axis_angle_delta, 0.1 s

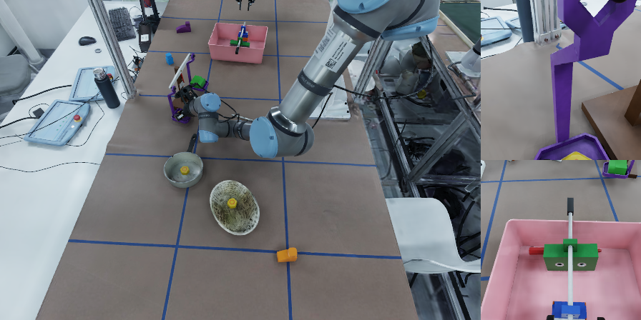R 410 -540 209, 7 56 -82, 99 -11 1, 44. L 693 159 45, 59 -46 -67, -61 -79 0, 46. Camera 366 1136 1015, 2 -59 -81, -100 -4 0

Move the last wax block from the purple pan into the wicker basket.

right position: 0.0 0.0 0.0; gripper: 4.4
left position: 0.3 -0.6 -0.5; rotation: -1.00 0.04 -0.06 0.4; gripper: 0.6
